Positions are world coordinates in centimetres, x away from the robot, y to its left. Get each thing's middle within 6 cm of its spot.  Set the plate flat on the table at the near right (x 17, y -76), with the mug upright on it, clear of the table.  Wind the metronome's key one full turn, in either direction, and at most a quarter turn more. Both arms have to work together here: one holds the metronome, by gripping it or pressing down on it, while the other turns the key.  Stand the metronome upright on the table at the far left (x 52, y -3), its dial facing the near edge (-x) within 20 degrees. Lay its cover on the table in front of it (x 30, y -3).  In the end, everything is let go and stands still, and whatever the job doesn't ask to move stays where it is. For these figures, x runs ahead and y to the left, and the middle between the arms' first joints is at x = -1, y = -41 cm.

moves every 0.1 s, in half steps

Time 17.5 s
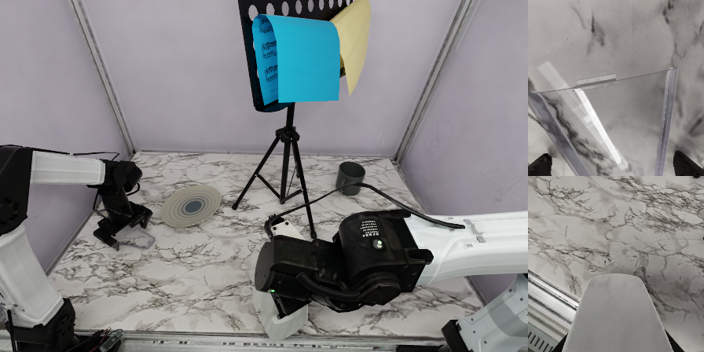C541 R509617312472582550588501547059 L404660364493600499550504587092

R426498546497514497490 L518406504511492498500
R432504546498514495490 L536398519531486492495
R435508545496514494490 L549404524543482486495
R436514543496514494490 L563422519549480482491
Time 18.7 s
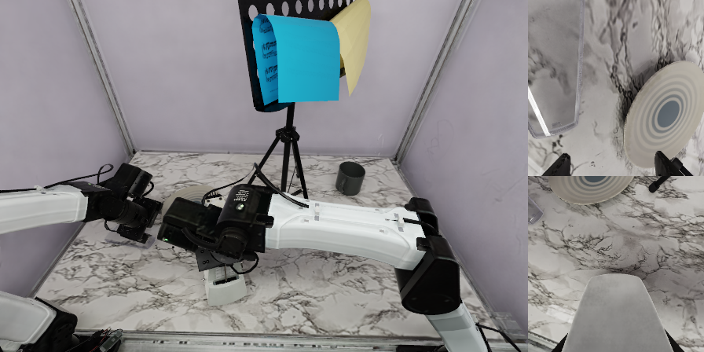C541 R478623330481582553595502532059 L425647367505585552529449581063

R501536504498506493490 L569466544573472469492
R503532503498504493490 L562460535574470467489
R503532503498504495490 L559450530574468465494
R503536503498504493490 L554450522571468464490
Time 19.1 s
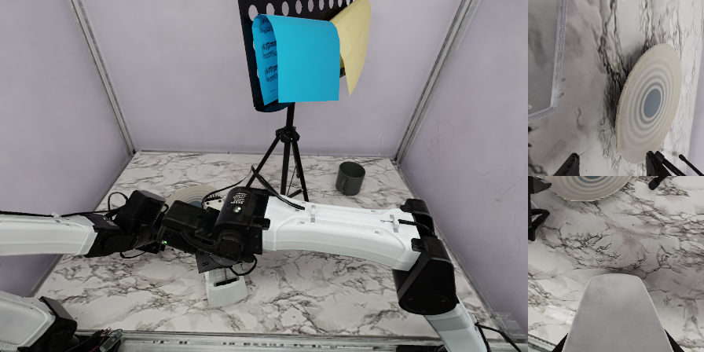C541 R478624330481583553595501532059 L433650366506569573519428567051

R503538503498504493490 L548452513566470464494
R503536503498504493490 L535456515551474470500
R503536503498504493490 L525462513539482476500
R505536504498504493490 L519462513528486480500
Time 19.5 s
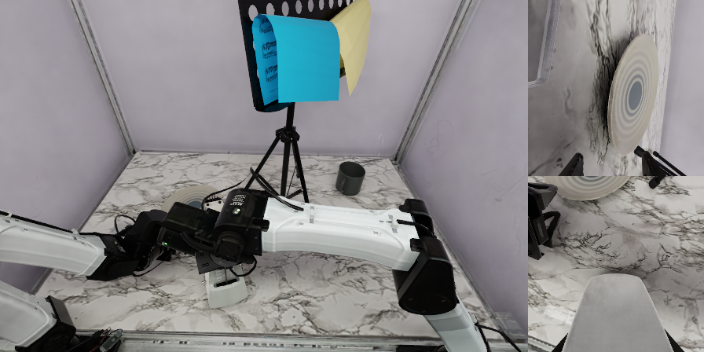C541 R478625330482583553595501532059 L437650366504554584509416553046

R506536502498504493490 L518474504520492486500
R506536502498504493490 L518486496514496490500
R505532504498504493490 L518490496512498491500
R503528503498504493490 L517492495509498493500
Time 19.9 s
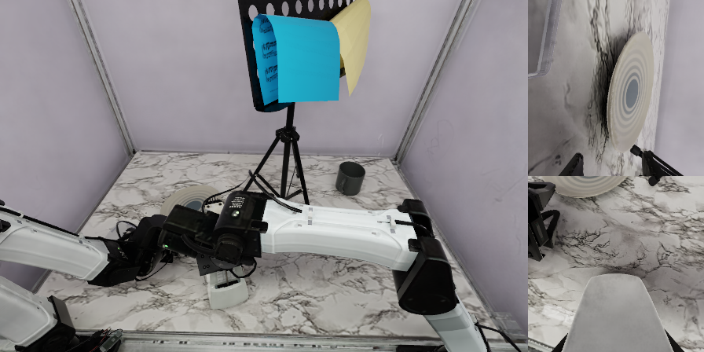C541 R479626330482583553595500532059 L438651365503551586508414550046

R503528503498504493490 L517492495509500493500
R503528503498504493490 L518492496507500492500
R503526503498504495490 L516490497507500492500
R504516501 L515486499507498492500
